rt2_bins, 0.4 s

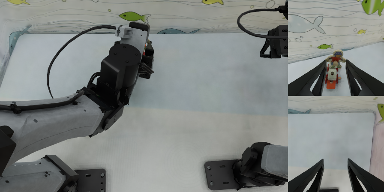R 282 -323 146, 29 -1 -96, -3 -100 0, 58. L 331 26 138, 91 -32 -28, -32 -95 2, 48. Camera -8 50 574, 40 -5 -92, -7 -100 3

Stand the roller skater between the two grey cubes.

0 128 128 128 128 128 128 103 133 133 129 124 117 124 149
